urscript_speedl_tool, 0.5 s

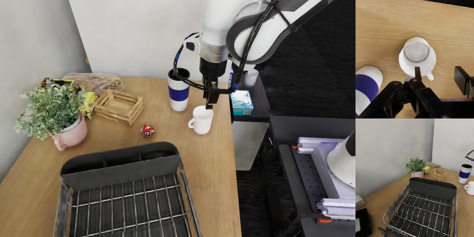R 97 501 562, -1 100 -1, 7 -1 -100, 50. Camera 662, 0 72 69, 100 0 0

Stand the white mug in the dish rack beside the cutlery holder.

speedl(in_tool([0.000, 0.001, 0.026, 0.00, 0.01, -0.02]), a=5)
rq_move(110)
